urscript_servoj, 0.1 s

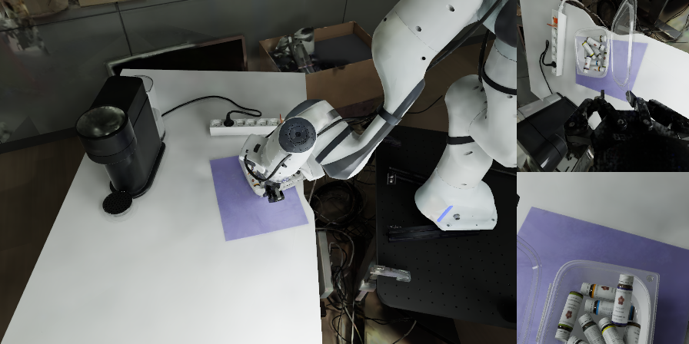R joints 26 7 -9 -138 -41 145 20, 507 104 192, 24 -34 -91, -47 78 -41, 56. Camera 410 746 1014, 11 -63 -77, -99 -17 0
servoj([0.4625, 0.1259, -0.1496, -2.4026, -0.7181, 2.5365, 0.3464])
rq_move(93)

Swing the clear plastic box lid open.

servoj([0.5931, 0.2258, -0.1244, -2.3727, -0.9921, 2.3865, 0.7375])
rq_move(28)
